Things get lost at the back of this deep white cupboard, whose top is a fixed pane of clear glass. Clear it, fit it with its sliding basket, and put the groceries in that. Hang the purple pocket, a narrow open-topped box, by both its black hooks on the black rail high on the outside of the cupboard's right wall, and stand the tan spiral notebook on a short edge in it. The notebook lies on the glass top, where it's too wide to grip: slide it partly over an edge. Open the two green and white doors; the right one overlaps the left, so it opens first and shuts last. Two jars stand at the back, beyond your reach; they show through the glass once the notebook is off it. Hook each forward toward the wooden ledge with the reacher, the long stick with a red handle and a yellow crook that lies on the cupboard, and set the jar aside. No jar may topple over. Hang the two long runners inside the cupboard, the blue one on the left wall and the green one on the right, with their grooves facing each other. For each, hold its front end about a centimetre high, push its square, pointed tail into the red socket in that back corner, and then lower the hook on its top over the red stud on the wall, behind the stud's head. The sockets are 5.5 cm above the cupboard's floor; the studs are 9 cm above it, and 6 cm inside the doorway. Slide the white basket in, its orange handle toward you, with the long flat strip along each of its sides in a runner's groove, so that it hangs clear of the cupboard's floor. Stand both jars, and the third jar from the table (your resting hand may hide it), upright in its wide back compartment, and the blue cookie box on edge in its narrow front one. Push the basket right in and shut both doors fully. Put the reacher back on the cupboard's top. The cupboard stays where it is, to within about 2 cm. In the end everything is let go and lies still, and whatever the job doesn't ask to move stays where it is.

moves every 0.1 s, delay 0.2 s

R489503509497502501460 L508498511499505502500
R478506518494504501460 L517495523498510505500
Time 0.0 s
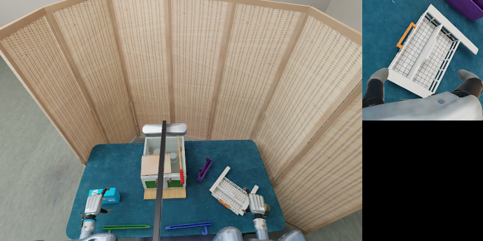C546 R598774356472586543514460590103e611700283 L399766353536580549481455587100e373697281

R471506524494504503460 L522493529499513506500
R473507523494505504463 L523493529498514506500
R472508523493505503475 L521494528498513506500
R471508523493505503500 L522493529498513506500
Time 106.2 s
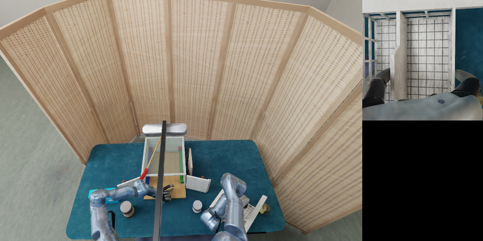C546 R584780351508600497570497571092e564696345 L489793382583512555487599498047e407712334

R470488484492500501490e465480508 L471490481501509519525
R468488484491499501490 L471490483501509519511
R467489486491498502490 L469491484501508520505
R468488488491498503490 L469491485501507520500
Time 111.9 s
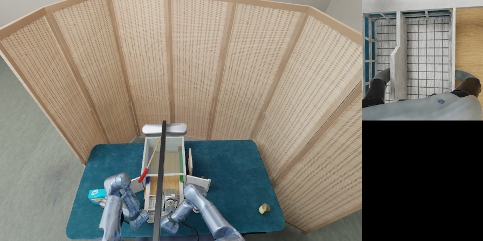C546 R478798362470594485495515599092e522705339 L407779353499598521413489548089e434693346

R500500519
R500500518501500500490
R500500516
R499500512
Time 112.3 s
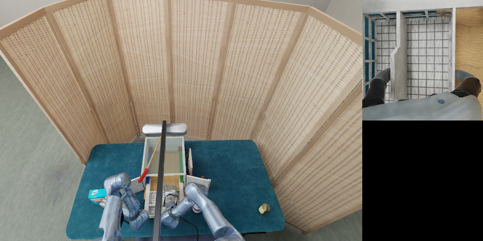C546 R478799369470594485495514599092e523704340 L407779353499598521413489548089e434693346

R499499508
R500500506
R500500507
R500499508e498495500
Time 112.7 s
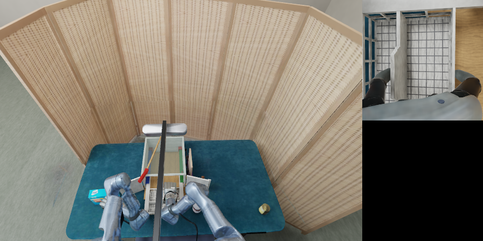C546 R477799373470594486495513599092e524704341 L407779353499598521413489548089e434693346

R500499507e498495500
R500499507
R500500506
R500500504
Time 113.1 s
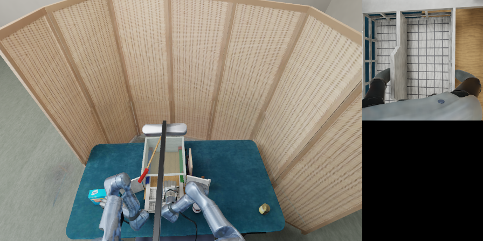C546 R477799376470594486495513599092e524703341 L407779353499598521413489548089e434693346

hold
hold
hold
hold
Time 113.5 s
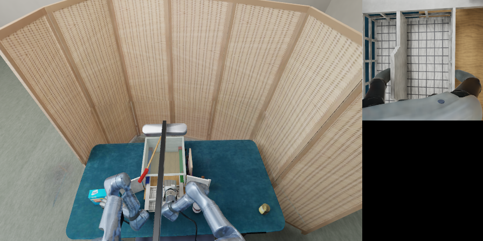C546 R477799377470594486495513599092e524703341 L407779353499598521413489548089e434693346

R500499500500500500514
R500500500500500500512
R500500500500500500512
hold
hold
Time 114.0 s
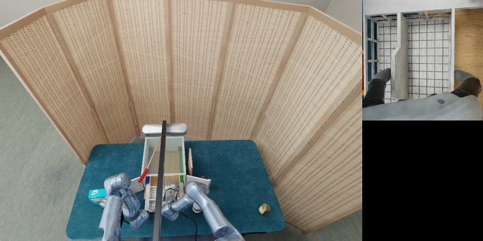C546 R477799377470594486495513599094e524702341 L407779353499598521413489548089e434693346

hold
R500492500
R500483500
R499477491
R499477482
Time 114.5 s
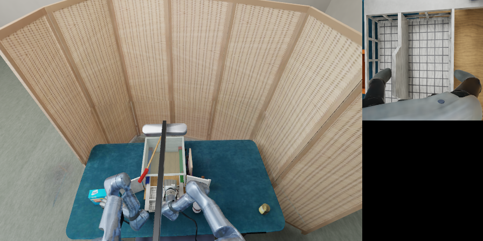C546 R477797377470594486495513599094e524701341 L407779353499598521413489548089e434693346

R504480475
R509481474
R522490481500498498500
R531496490500496497500
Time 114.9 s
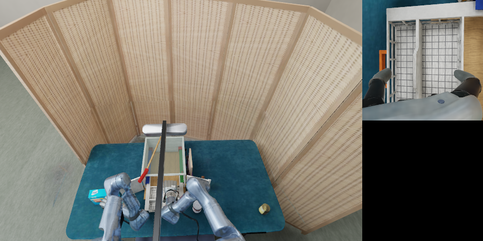C546 R479788370469594486495513599094e525695343 L407779353499598521413489548089e434693346

R538500495500496497481
R537500495500496497481
R537501495500496497490
R536500496500496497500e529499505
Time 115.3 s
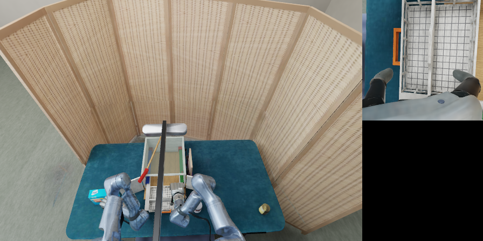C546 R491786365473595484490514599085e532692345 L407779353499598521413489548089e434693346

R537501495500496497500e529500503
R537501495500497497500
R537501494501497496500
R536501495501497496500
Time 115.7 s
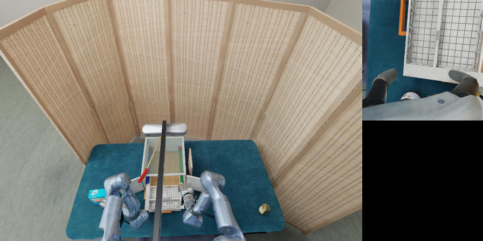C546 R506787364478596483485514598079e542691347 L407779353499598521413489548089e434693346

R537502494501497495500
R537502495501497495500
R536502494502497495500
R536501494502497494500
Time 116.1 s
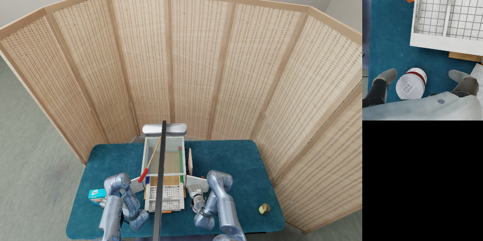C546 R521787362485598484482513597079e550691347 L407779353499598521413489548089e434693346

R536502493502497494500e521507497
R536502494503498493500e521510496
R537502494503499492500
R536502494504498492500
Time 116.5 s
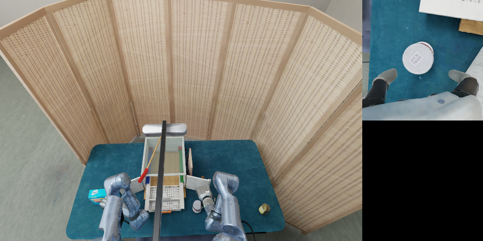C546 R535788361494599487479511597079e557693346 L407779353499598521413489548089e434693346

R535503494504498492500
R535503494504499492500
R536502495504499492500
R536502496504499492500
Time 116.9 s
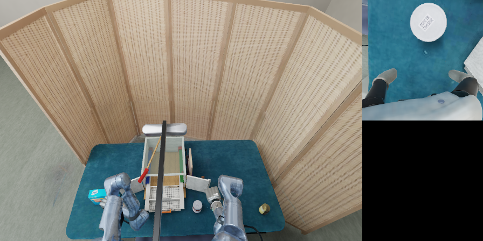C546 R550789359506600493478508597079e563698345 L407779353499598521413489548089e434693346

R536501497504499492500
R536501497504498492500e522509489
R536501497504498493500e525506488
R536500499503499494500
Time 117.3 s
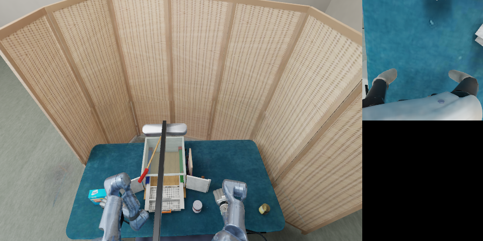C546 R565789359517599500477504597079e569702342 L407779353499598521413489548089e434693346

R537500499503499494500
R537501499503499494500
R537501499502498494500
R536501500502498495500e523496486
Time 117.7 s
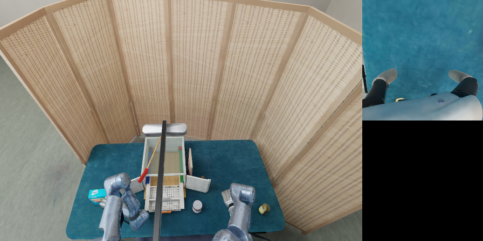C546 R580789359526596505475501597079e577704338 L407779353499598521413489548089e434693346

R537502500502498495500e524496485
R536503499501499495500
R536504499501498495500
R536504499501498495500
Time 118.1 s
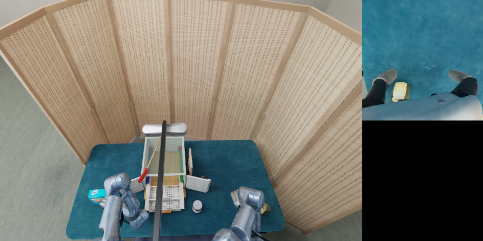C546 R593789359532594509473500596079e584703334 L407779353499598521413489548089e434693346

R537505499500498494500
R536506499500498494500
R537507499500498494500
R536508498500499494500
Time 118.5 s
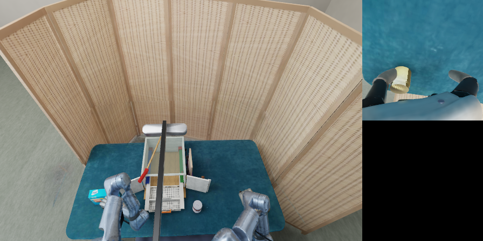C546 R609791360539591512470500595079e590705329 L407779353499598521413489548089e434693346

R532508498500499494500
R526508498500499495500
R521507498500499496500
R512505498e506502491
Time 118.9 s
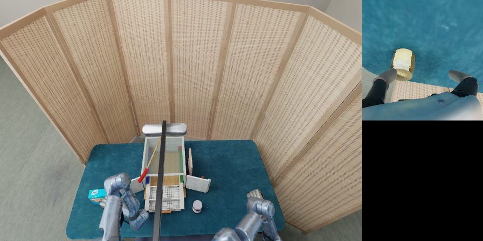C546 R623793361547587515467502595079e593708324 L407779353499598521413489548090e434693346

R510504498499500499500e505501492
R510503499500500498500
R511503499
R508504499500500499500
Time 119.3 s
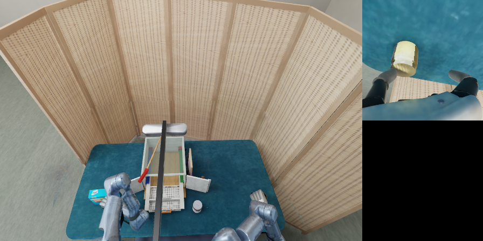C546 R629795361550585515467503594079e596710320 L407779353499598521413489548090e434693346

R507504499499499499500
R506504498
R506504498500500499500
R506504499
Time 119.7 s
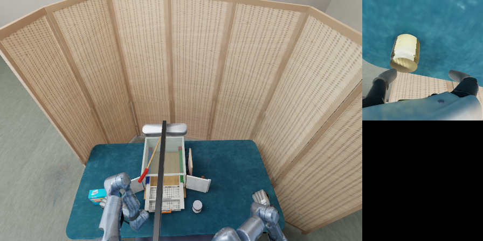C546 R633795361552584516466503594079e597711318 L407779353499598521413489548090e434693346

R504503499500500499500
R501502499
R500502499
hold
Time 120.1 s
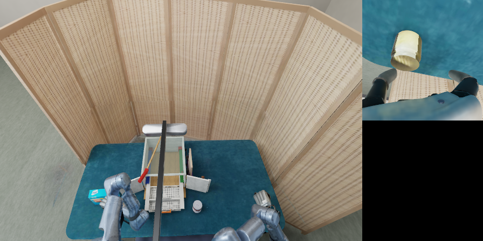C546 R635796361553583516466503594079e597712317 L407779353499598521413489548090e434693346

hold
R499502499
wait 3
R499504488
R498507478499501501500
R502512479
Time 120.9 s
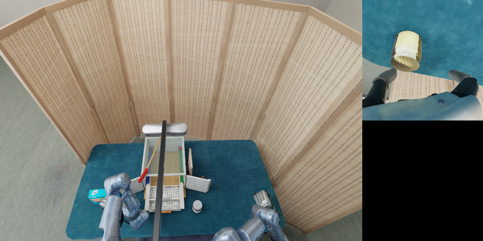C546 R635796360553583516466504594079e597713316 L407779353499598521413489548090e434693346

R505515487
R508516495
R509515499
R507509501
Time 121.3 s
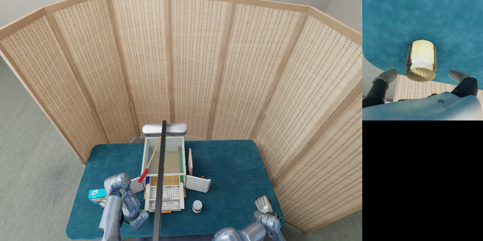C546 R636800354552584515466504594079e598716311 L407779353499598521413489548090e434693346

R502504500500500500460
R500501501500500500460
R500500501500500500460
R499501500499500500460
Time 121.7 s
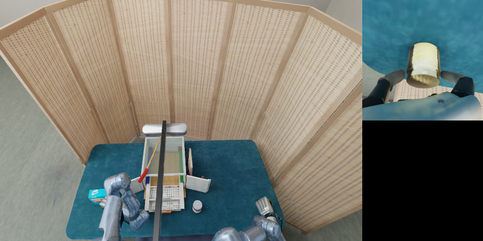C546 R639804354553584515466504594052e598720307 L407779353499598521413489548090e434693346

R499501500499500500460
R499501499500500500460
R499495499
R499489499
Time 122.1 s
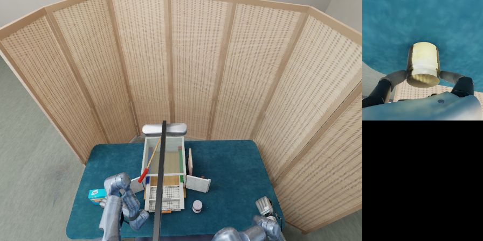C546 R639804354553584515466504594050e598720308 L407779353499598521413489548090e434693346

R500483502
R501481504
R500488503
R500494502
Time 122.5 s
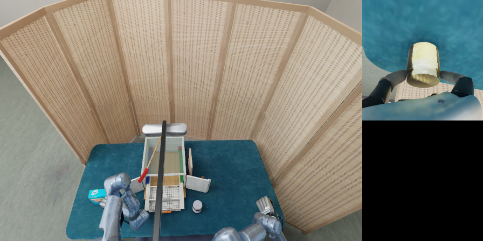C546 R638800353552584514467505594050e599717310 L407779353499598521413489548090e434693346

R500498501
R501498502
R501498502
R500498501
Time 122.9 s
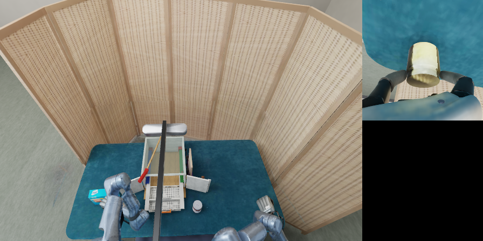C546 R638799354552584515467505594050e599715311 L407779353499598521413489548090e434693346

hold
R500498501
R501498502
R501498502
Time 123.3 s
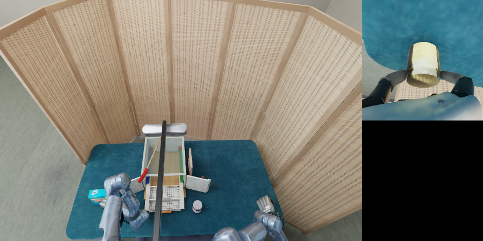C546 R638799354552584514467505594050e599715311 L407779353499598521413489548090e434693346

R501498501
hold
hold
R486496501500496500490
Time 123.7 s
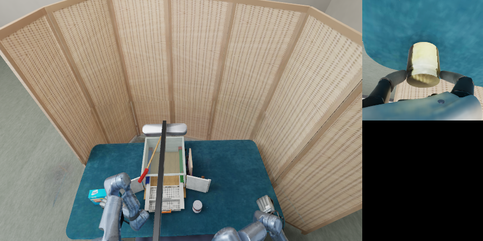C546 R638799354553584515466504594050e599715312 L407779353499598521413489548090e434693346

R471494502500492500490
R463494504500490501490
R464493504500490501490
R464493504501491500490
R464494504501492500490
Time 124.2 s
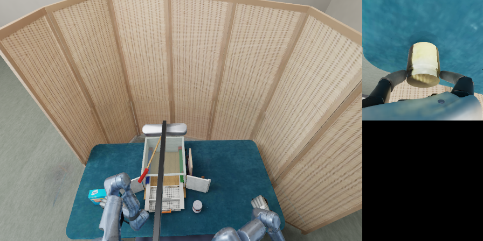C546 R627797354551584520457505590050e597714315 L407779353499598521413489548090e434693346

R462495503500493501490
R462495503500493501490
R462495503500494501490
R462496503500496501490e495494510
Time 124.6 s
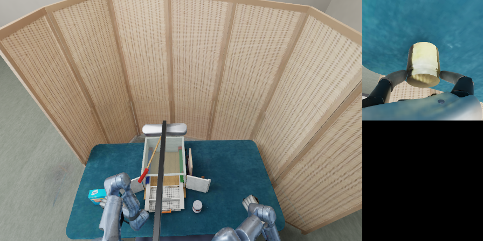C546 R613794354549583525447505585050e594712320 L407779353499598521413489548090e434693346

R462496504e495493509
R463495505501498501490
R463494506
R461495505
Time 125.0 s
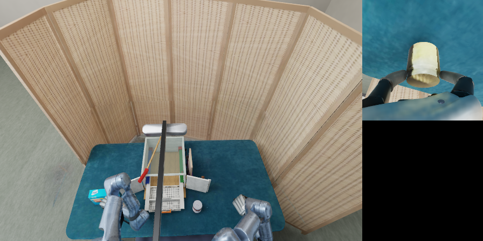C546 R599793355548583528443506582050e591711325 L407779353499598521413489548090e434693346

R462494506e493495509
R463494507500501501490e496494507
R463493508
R463492508501502501490
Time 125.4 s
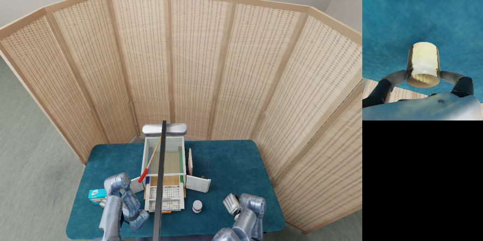C546 R584791356548583529442505581050e586710329 L407779353499598521413489548090e434693346

R464491508
R464491509e494498505
R465490510e497497504
R464490510
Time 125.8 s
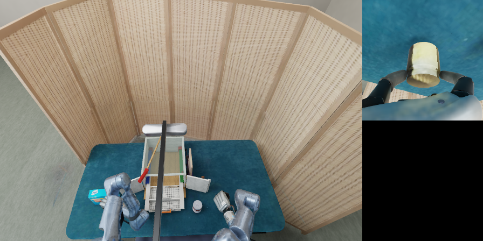C546 R570787359549582528443505582050e582710333 L407779353499598521413489548090e434693346

R465489511
R465488511
R466487512501498501490e491498506
R466488512e493497505
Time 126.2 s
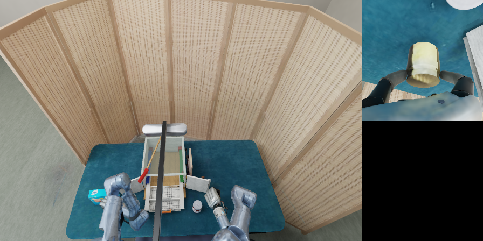C546 R556783362549583528444505582050e578709336 L407779353499598521413489548090e434693346

R466489513500497501490
R465489513500496501490
R465489512500495501490
R465490512500495501490
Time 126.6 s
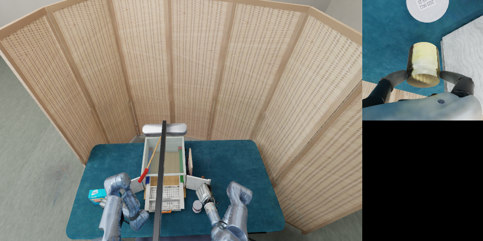C546 R543778367548582531441504581050e573707339 L407779353499598521413489548090e434693346

R464491512501495501490e487495507
R464492512501494501490e487495506
R463495511500494501490
R464496511500493500490
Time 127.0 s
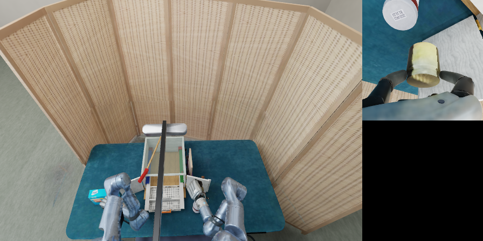C546 R530775372545582535435504576050e566704343 L407779353499598521413489548090e434693346

R463499509500493501490
R463501509500493501490
R462504508500494500490
R462505507500494500490
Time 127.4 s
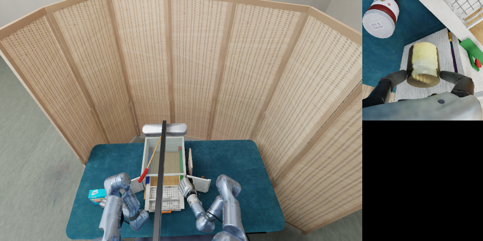C546 R516774376542582538429503570050e559702345 L407779353499598521413489548090e434693346

R462508504500494501490
R463508504500494501490
R463510504500495500490
R463511504500495500490
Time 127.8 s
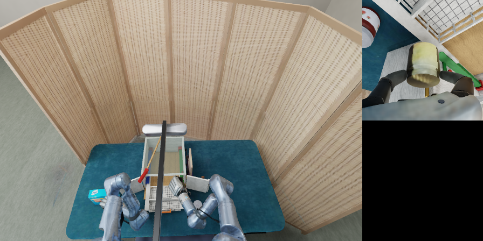C546 R501776378539582542424503564050e551702346 L407779353499598521413489548090e434693346

R464512502500495501490
R464512502500495501490
R466515502500495500490
R469516501499496500490
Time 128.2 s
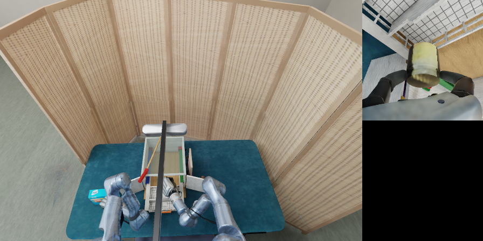C546 R487781380536582545420503559050e543706345 L407779353499598521413489548090e434693346

R480511499
R491513499
R497516500
R499517499
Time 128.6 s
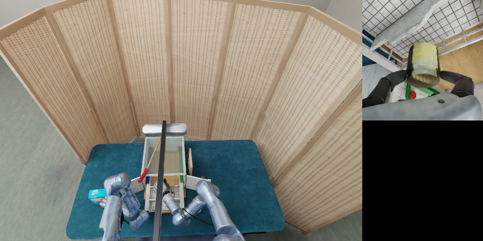C546 R478786380534582545417503556050e537709343 L407779353499598521413489548090e434693346

R498510499
R499508499
R499508499
R499509499
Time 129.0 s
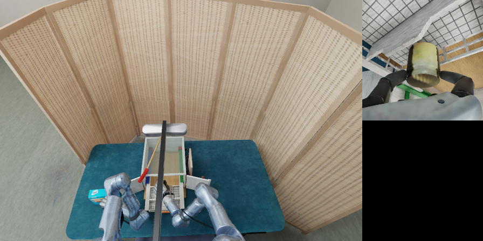C546 R478792380534582545417503556050e536713341 L407779353499598521413489548090e434693346

R498508499
R499508499
R499508499
R499507499
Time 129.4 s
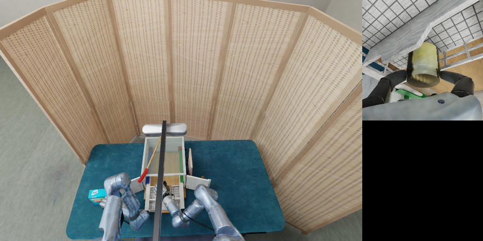C546 R478795380534582545417503556050e536715340 L407779353499598521413489548090e434693346

R499504499
R499502499
hold
hold
